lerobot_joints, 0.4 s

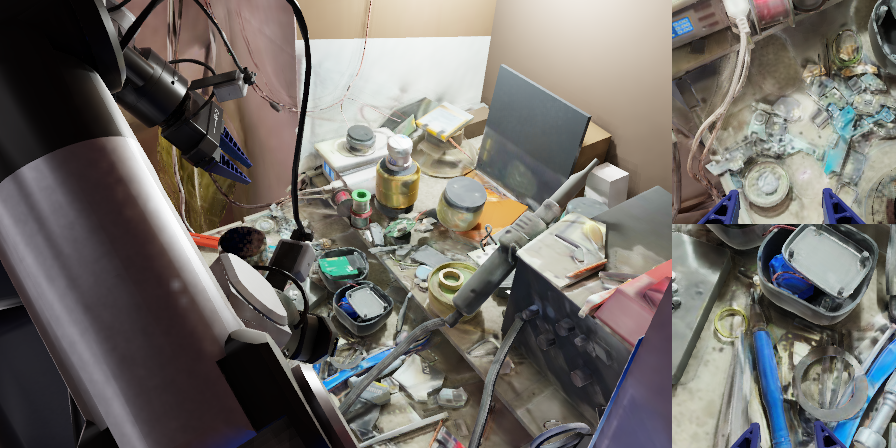R joints -17 -58 75 -123 20 45 -29, 245 -117 81, 56 39 -73, 64 -76 8, 26. L joints 0 63 -46 -131 -1 44 40, 290 181 132, 60 -30 -74, -45 -89 -1, 39. Camera -5 -621 779, 37 65 -67, 87 -49 0
{"right_j1.pos": -17.3, "right_j2.pos": -57.9, "right_j3.pos": 75.4, "right_j4.pos": -122.7, "right_j5.pos": 20.2, "right_j6.pos": 44.9, "right_j7.pos": -29.2, "right_grip.pos": 25, "left_j1.pos": 0.4, "left_j2.pos": 63.1, "left_j3.pos": -45.6, "left_j4.pos": -130.7, "left_j5.pos": -1.3, "left_j6.pos": 43.5, "left_j7.pos": 39.9, "left_grip.pos": 37}

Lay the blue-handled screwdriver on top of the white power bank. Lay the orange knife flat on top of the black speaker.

{"right_j1.pos": -17.2, "right_j2.pos": -58.7, "right_j3.pos": 76.5, "right_j4.pos": -118.4, "right_j5.pos": 25.2, "right_j6.pos": 37.2, "right_j7.pos": -30.0, "right_grip.pos": 25, "left_j1.pos": 7.6, "left_j2.pos": 67.4, "left_j3.pos": -46.4, "left_j4.pos": -128.7, "left_j5.pos": -6.1, "left_j6.pos": 33.8, "left_j7.pos": 40.2, "left_grip.pos": 37}
